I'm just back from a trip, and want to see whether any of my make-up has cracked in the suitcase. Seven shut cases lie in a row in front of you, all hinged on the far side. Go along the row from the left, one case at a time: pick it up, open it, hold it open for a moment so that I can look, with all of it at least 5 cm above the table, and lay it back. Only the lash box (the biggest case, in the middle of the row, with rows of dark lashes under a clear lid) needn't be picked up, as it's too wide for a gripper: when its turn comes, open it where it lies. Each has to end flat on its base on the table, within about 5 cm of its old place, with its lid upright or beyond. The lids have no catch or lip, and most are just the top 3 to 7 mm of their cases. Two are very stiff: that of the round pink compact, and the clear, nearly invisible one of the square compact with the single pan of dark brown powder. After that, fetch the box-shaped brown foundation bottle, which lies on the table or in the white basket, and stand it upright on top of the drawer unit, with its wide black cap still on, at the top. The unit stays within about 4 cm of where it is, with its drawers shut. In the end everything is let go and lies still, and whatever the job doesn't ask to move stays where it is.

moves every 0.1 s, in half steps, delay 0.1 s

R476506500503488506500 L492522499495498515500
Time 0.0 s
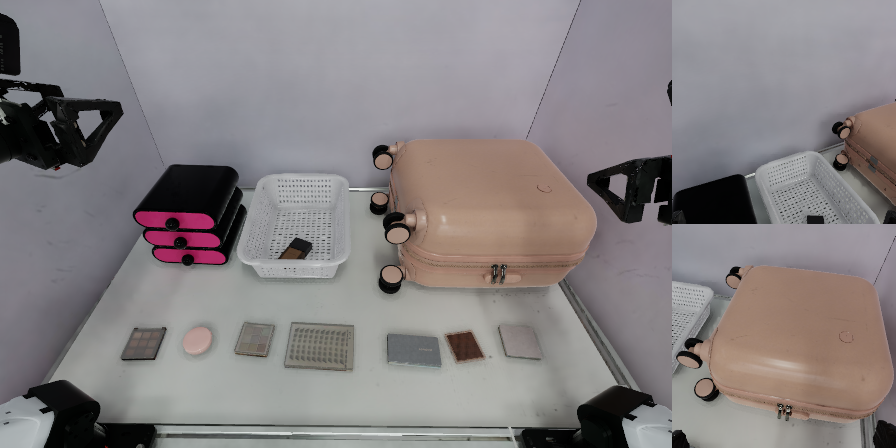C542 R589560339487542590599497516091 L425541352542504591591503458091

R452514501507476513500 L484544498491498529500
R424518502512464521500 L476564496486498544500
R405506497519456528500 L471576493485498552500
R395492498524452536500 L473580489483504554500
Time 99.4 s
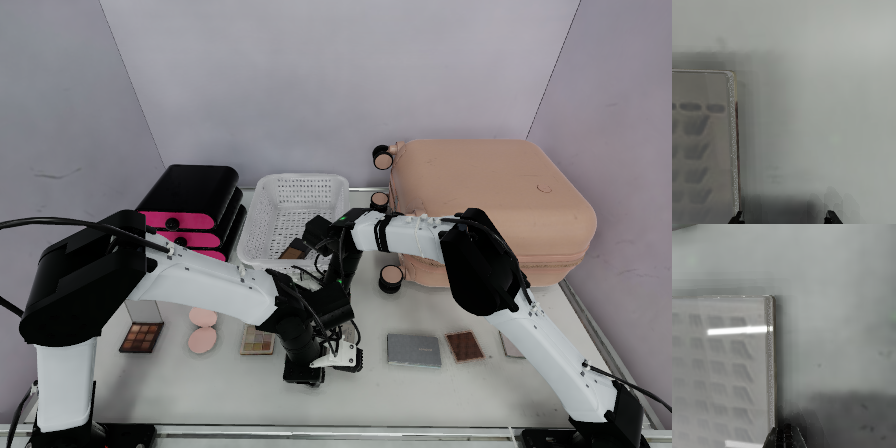C542 R492670357472593477511527596000 L489669327519598500492501400034

L504498502
R500500496 L504498504
R500500496 L504496504
R500500496 L504498504
L504498504502500498507
L504498504502500498507
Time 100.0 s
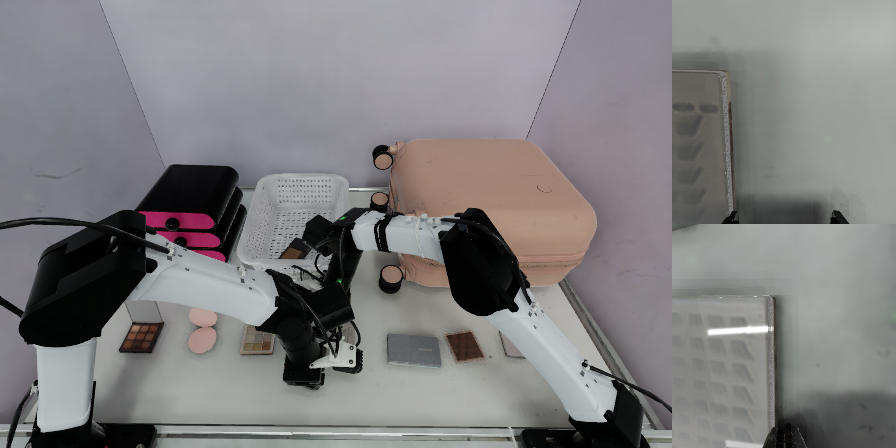C542 R492670357472593477511527596000 L489669327518598499491501400040

R502500496 L505496506
R500500496 L505496508
R500500496 L505496508
L505496508
L505494508
L505494508506500497500
L505488508508500497500
L505484508510500497500
L505478508514500497500
L505472510518498496500
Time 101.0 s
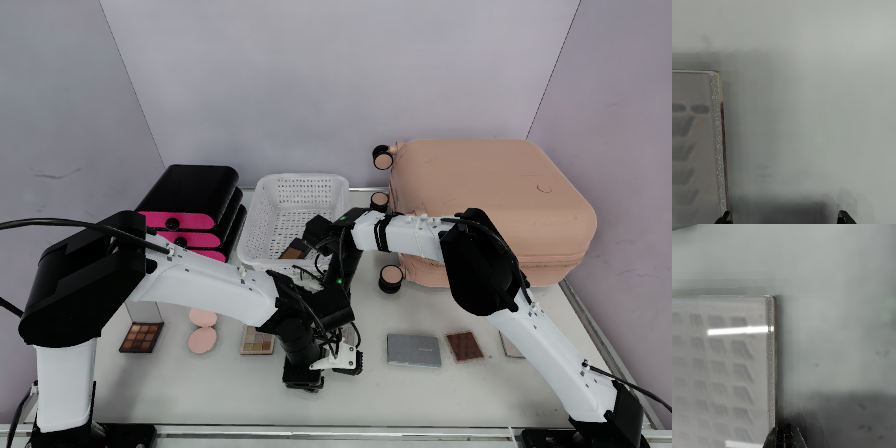C542 R492670358472593477511527596000 L489669326518598499491501400046

L505464512526498495500
L505458514533498493500
L506452516541498492500
L504452518545496489500
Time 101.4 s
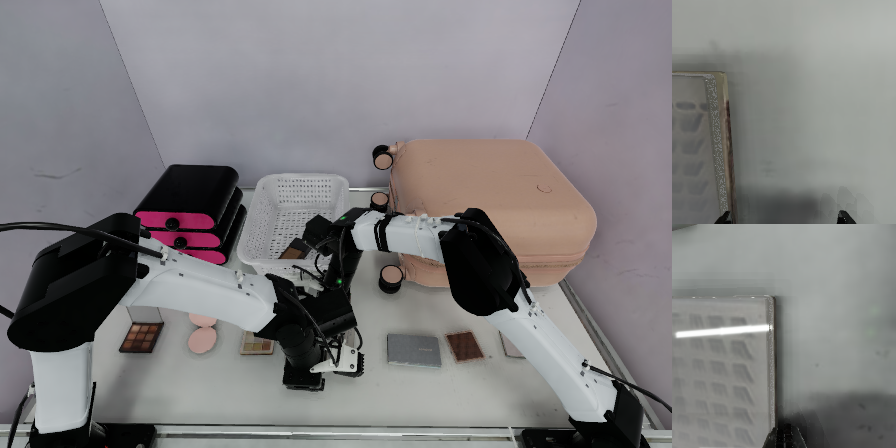C542 R492670358472593477511527596000 L489667326517598508489510401046

L502456516545494491500
L501462514545494491500
L497468494545496483500
L493474475544500476500
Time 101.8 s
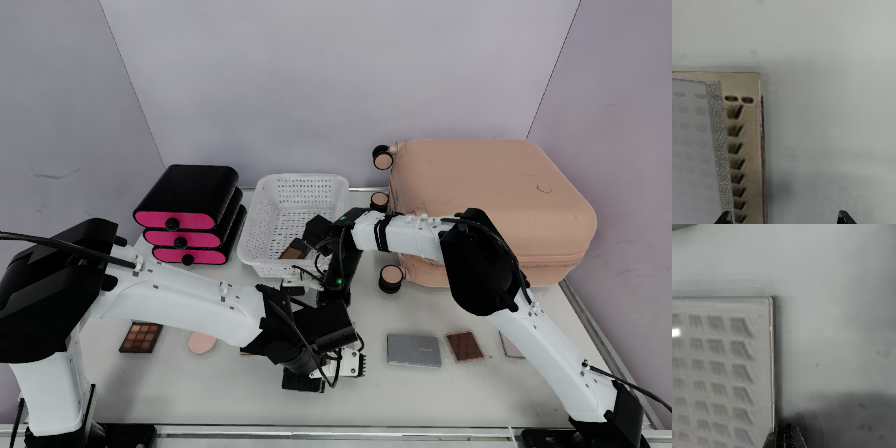C542 R492670357472593477511527596000 L490662328520594527489530405046

L491472467545504471514
L498466462545508467514
R503500510 L507458485543510466525
R505500512 L507456507541510464517
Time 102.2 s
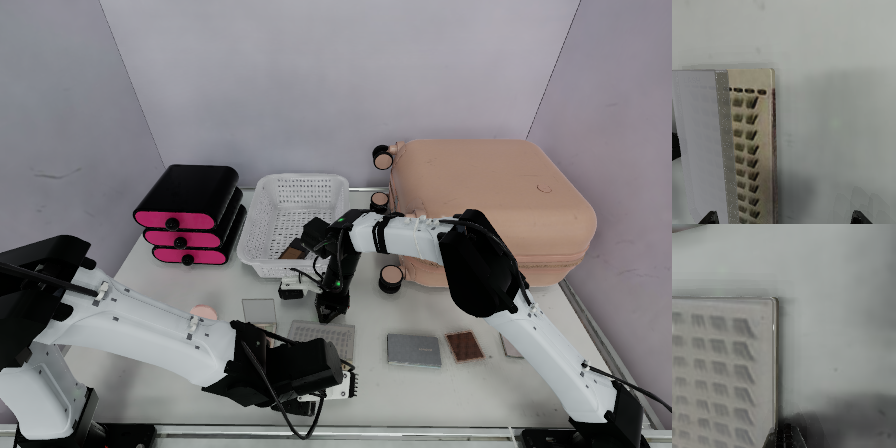C542 R492670356472593475510528595000 L488660324531583547489552415062

R503500510 L508464537533510471521
R503500510 L512474555530510475511
R503500510 L516488565518508482507
R503500510 L515498567511508489500
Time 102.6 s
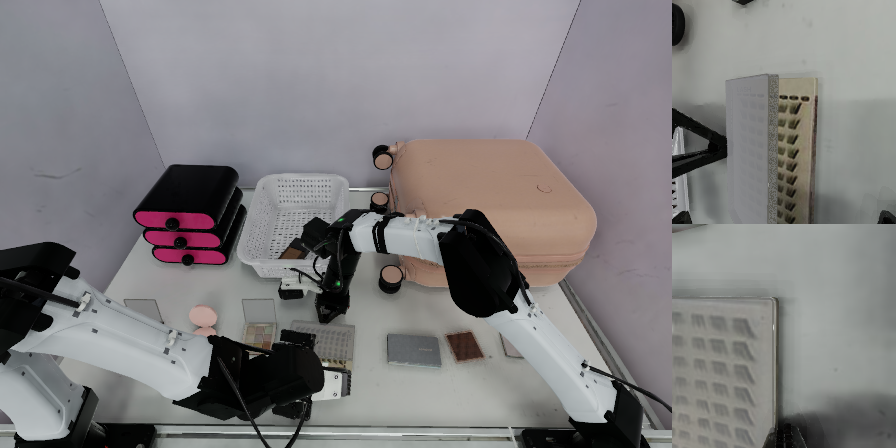C542 R492670356472593475510528595000 L488657327541571557492565425086

R503496512 L515504569505508493500
R501490514 L513514565500512500500
R501470514 L510510535496514502495
R500448516 L515496505494514501495
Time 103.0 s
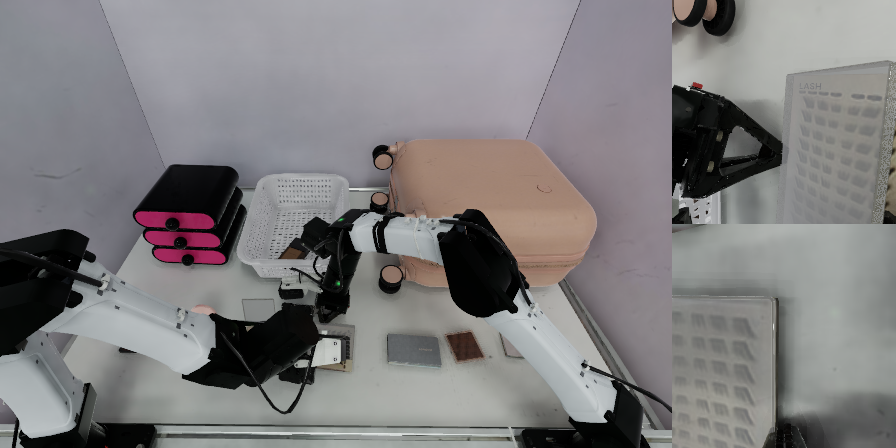C542 R492670356472593475510528595000 L488655344543564564498571430086

R509428509 L522486478494516499494
R520416502 L525480469494514497494
R543416492504498500500 L521478472490512497494
R557398486508498503500 L520478474484512498494
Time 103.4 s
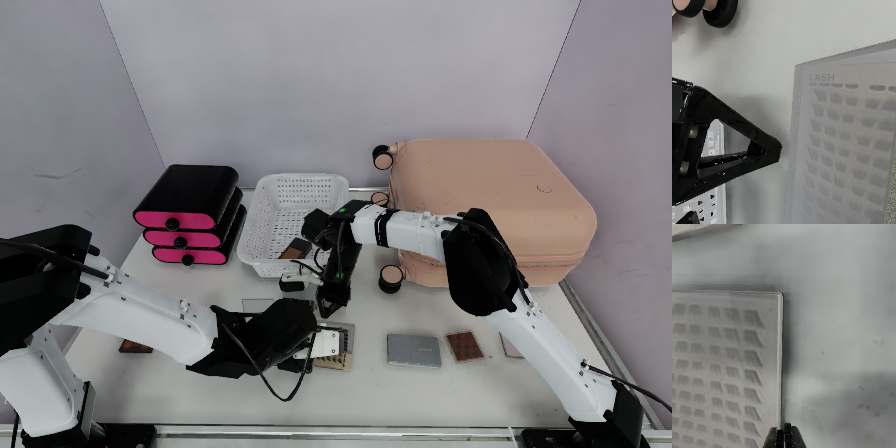C542 R493666357474593474511529595000 L488655346542565563496571430077

R559388488511498507500 L516476476481512496494
R563388492519498512500 L514480479481510496494
R566406493523498512500 L510484479482508498494
R577428486525496510500 L508488483482508498494
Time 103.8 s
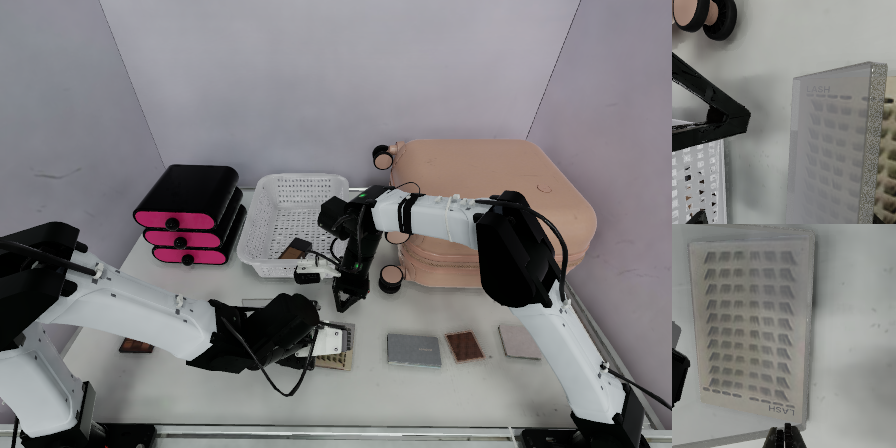C542 R503655353473593475511529595000 L490652345544567560494569427069

R576436494529498511514 L508488483482506498494
R574442499531498511512 L508488483483506496494
R574444501533498511509 L508488483483506496494
R577448502533500511525 L509486485481506494494
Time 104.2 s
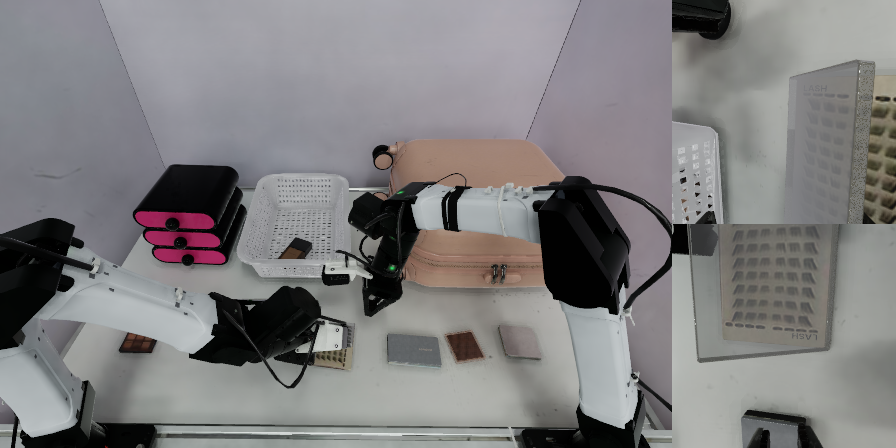C542 R517648348472594480511524597013 L490652345543570557493566425061

R578454500533500509525 L509484487479504494494
R582458498533502509516 L509482489479504494494
R582460500533502507525 L507480493470504497494
R584464498533504507525 L506482497462504498494
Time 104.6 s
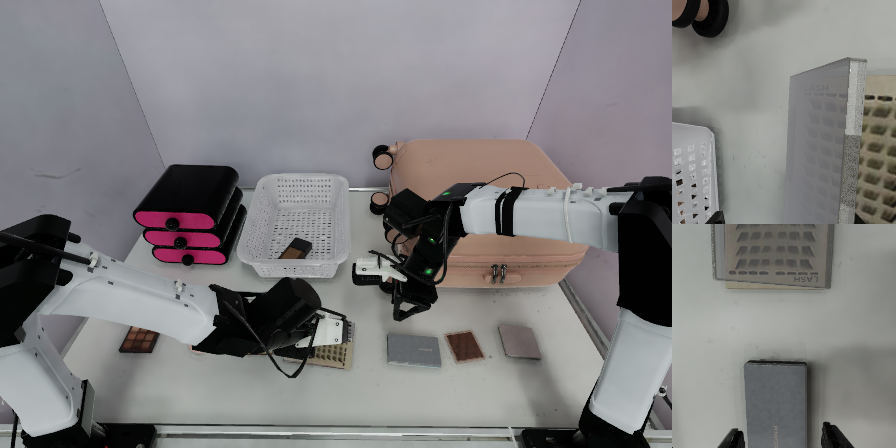C542 R530644345469594489512515598042 L490652347543573553493562422052

R568468501531504505517 L504482498462504500494
R559474502526504503526 L500488498452504503494
R551478505524504502525 L493500493442506508494
R535486507520502500516 L491506495435506511494
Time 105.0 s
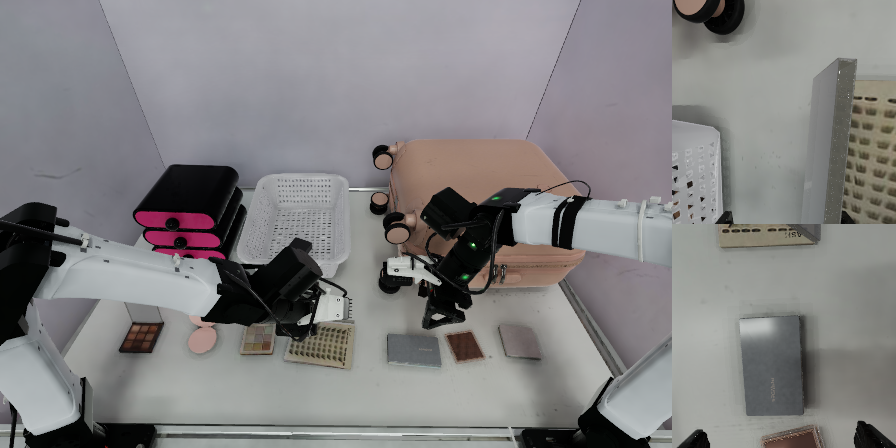C542 R542640343467594499515506599079 L490647353543578545495552415044

R523488508516500500500 L485520495429506513494
R509488513514500501500 L480532484425508517494
R505490514512500501500 L480534476421512518494
R505492512512500501500 L481532472423512518494
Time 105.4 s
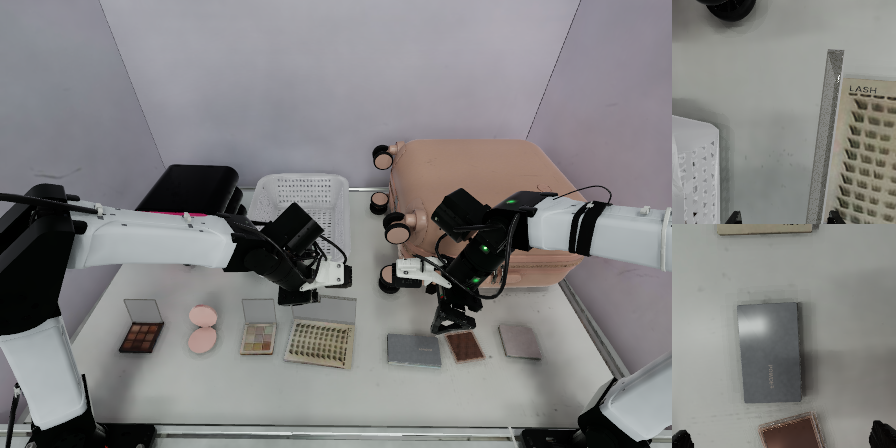C542 R544640342467594501515504599087 L490645361541586530498534406037

R505492512510500499500 L483526466427514515494
R503492510510500499500 L483524455437512512494
R501492508508500501500 L485520449441512510494
R501494506 L487516447446512505494
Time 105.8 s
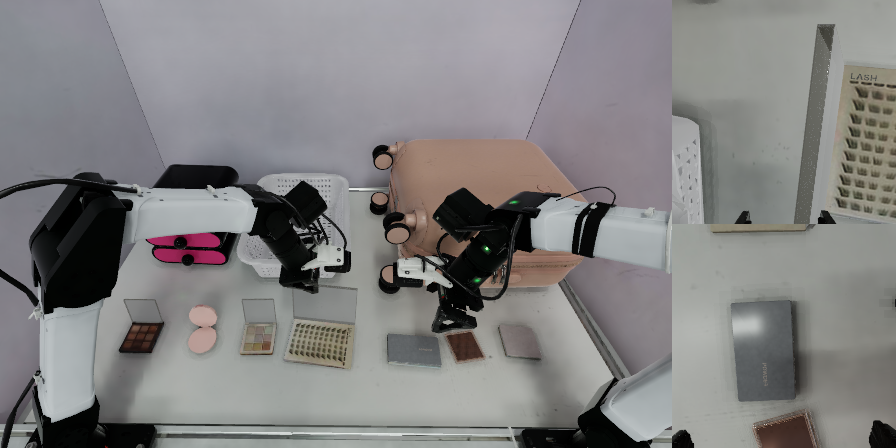C542 R545639343467594505515500599087 L489648366535594506496508400027

R500496502 L491514455448510503494
L492512459448510503494
L494510462448508503494
L498508460452508501494
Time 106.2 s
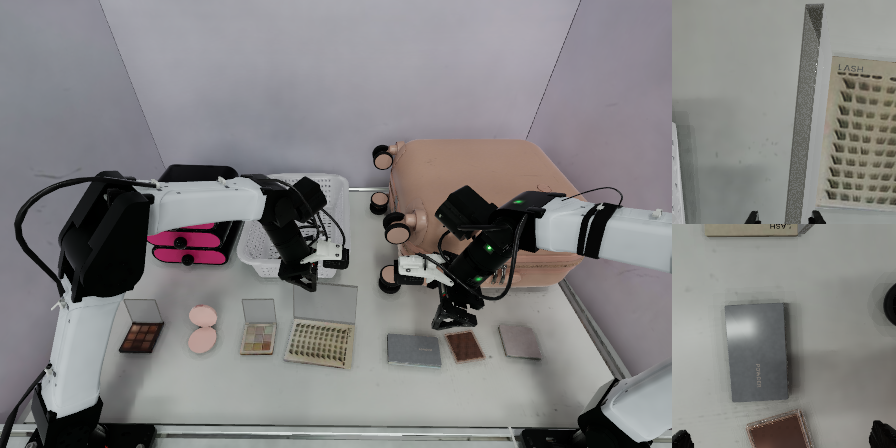C542 R545638344466594507515498599087 L488650368533594492495493400019

L495506450460506500494
L496502444466506499494
L498498444472506499495
L501498450474506501495
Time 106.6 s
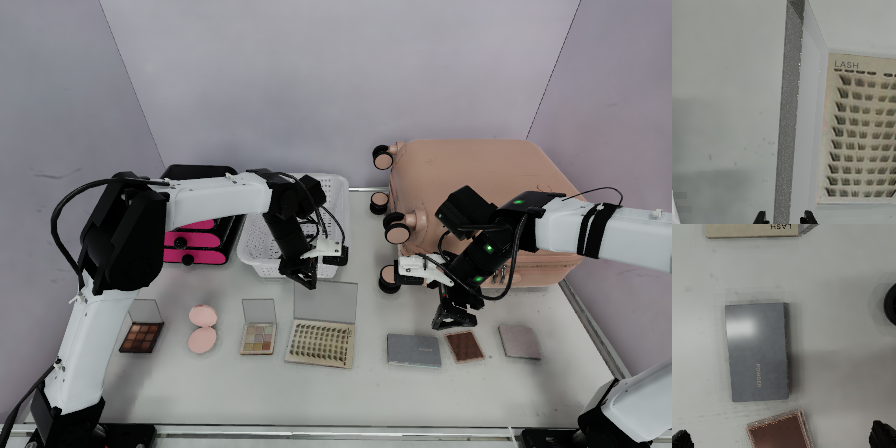C542 R545638344466594507515498599087 L487650368532593483494485401012

L502502456478504500495
L502504460480504500495
L501508470484504502495
L498510482490502501495
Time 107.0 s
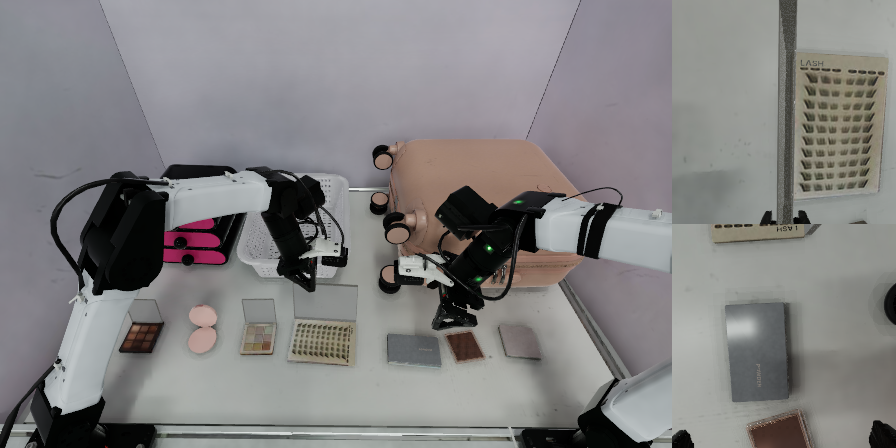C542 R545638344466594507515498599087 L487649364533592477493478403006

L499512486494502503495
L499512486494500503495
L499510488494500503507
L499512488494500503500
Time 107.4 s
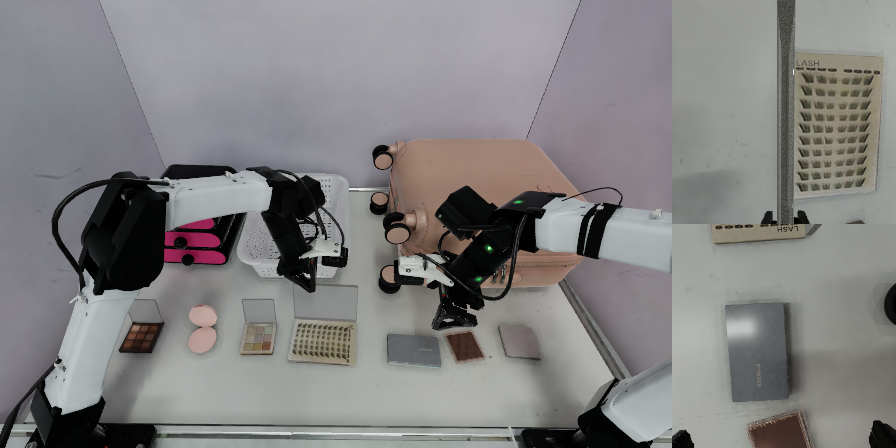C542 R545638344466594507515498599087 L487649364533591476492477403006

L499510488494500503500
L499510488
L499510488
L499510490
L499510490
L499510490
L499510490
L499510490
L499510490
L499510490
L499514490496500502490
L499516490
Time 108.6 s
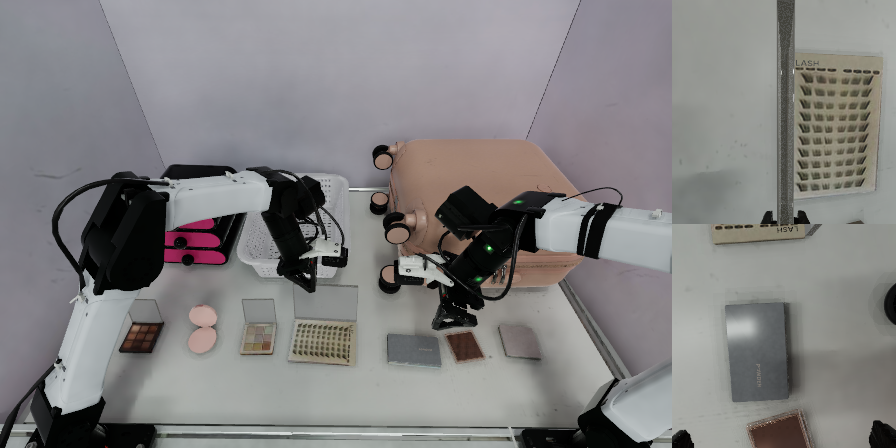C542 R545638344466594507515498599087 L487649364533591476492477403006

L499516488494500503523
L497518488494500503523
L497514490494500503540
L500492496500500498523
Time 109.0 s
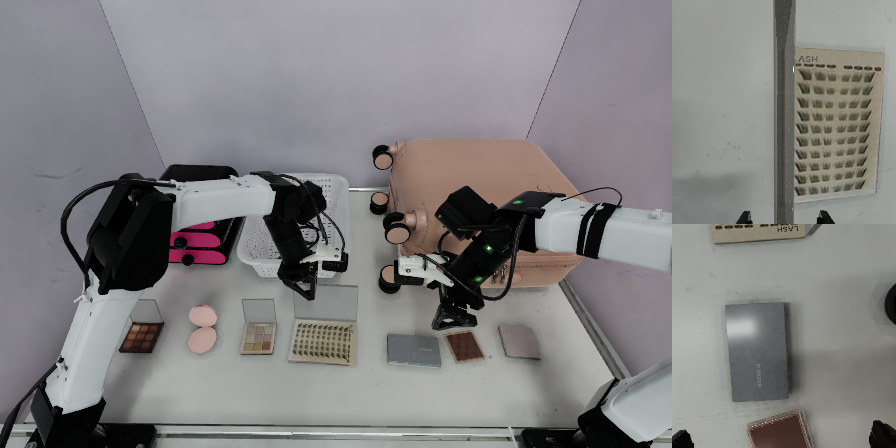C542 R545638344466594507515498599087 L487653363531591473493474404031

L505460506503500494520
L505442510505500493507
L507416513507500493509
L510392519509500491505
